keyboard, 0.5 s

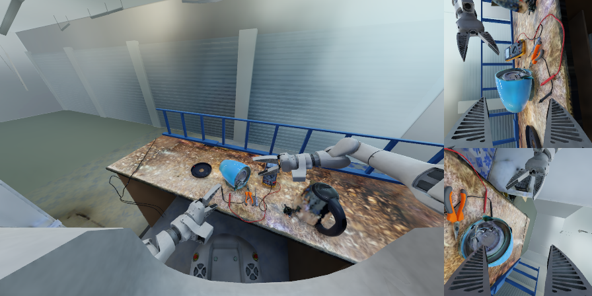R 187 443 499, -91 34 21, -38 -92 -14, 119. L -26 536 391, 56 22 80, -15 97 -17, 119. Base. Camera 656, 0 54 84, 100 0 0

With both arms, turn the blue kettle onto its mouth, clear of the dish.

R> x1 B 22 -12 1.5
